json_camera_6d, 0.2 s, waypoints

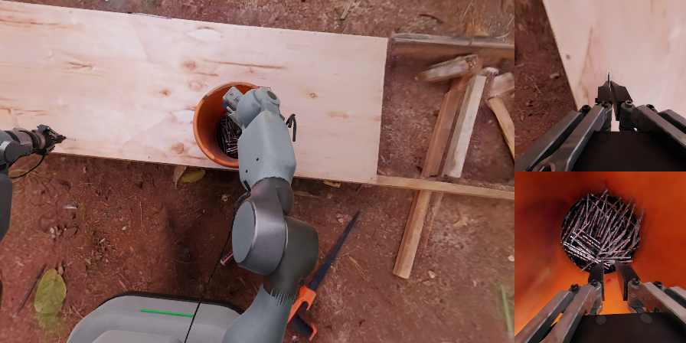R -24 -124 1074, -8 4 100, 67 -74 9, 17. L -640 -112 1147, 6 -17 98, 23 -96 -18, 4. Camera 1166, 0 -7 -100
{"right": {"position": [-0.024, -0.124, 1.074], "rotation": [-0.741, -0.670, -0.031, 0.666, -0.741, 0.087], "gripper": 0.017}, "left": {"position": [-0.640, -0.112, 1.147], "rotation": [-0.972, -0.236, 0.015, 0.230, -0.956, -0.180], "gripper": 0.004}}

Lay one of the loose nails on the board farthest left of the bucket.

{"right": {"position": [-0.021, -0.124, 1.084], "rotation": [-0.741, -0.671, -0.030, 0.667, -0.740, 0.081], "gripper": 0.017}, "left": {"position": [-0.639, -0.112, 1.156], "rotation": [-0.972, -0.232, 0.018, 0.226, -0.958, -0.178], "gripper": 0.016}}
